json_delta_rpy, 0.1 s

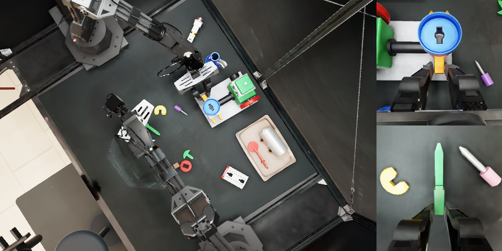R -26 112 29, -2 11 -99, -94 -34 -2, 13. L 213 55 61, -4 -55 -83, -100 5 2, 16. Camera 92 -31 1059, 2 3 -100, 84 -55 0

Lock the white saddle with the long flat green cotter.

{"right": {"position": {"x": 16.8, "y": -16.0, "z": 1.0}, "rotation": {"roll": -0.9, "pitch": -0.6, "yaw": 8.4}, "grip": 0.00}, "left": {"grip": 0.00}}
